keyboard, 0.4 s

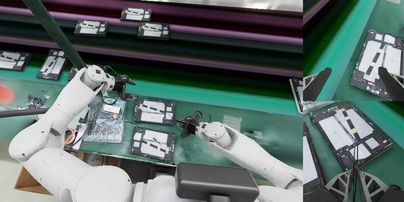R 151 826 223, -51 75 43, 65 0 76, 8. L -86 750 382, 65 74 16, 24 -1 -97, 82. Camera 900, 0 92 39, 100 0 0

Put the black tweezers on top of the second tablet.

R> a87 f3 w55 q4 x8
